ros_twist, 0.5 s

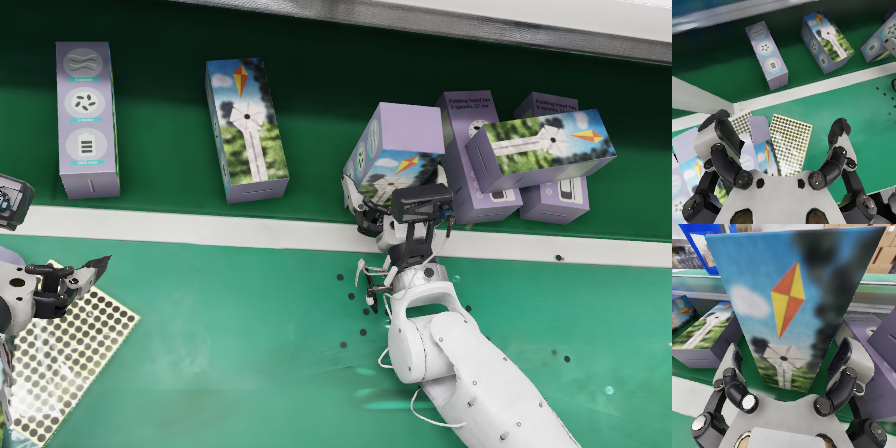R 512 -48 88, 98 20 -1, 20 -98 1, 120. L 345 352 196, 76 -20 -61, -25 -97 1, 120. Camera 135 211 849, 35 -22 -91, -1 -97 23

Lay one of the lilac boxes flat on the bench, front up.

right_twist: {linear: {x: 0.000, y: 0.000, z: 0.001}, angular: {x: 0.01, y: -0.01, z: -0.01}}
right_gripper: {position: 0.067}
left_twist: {linear: {x: 0.000, y: 0.000, z: 0.000}, angular: {x: 0.00, y: 0.00, z: 0.00}}
left_gripper: {position: 0.120}
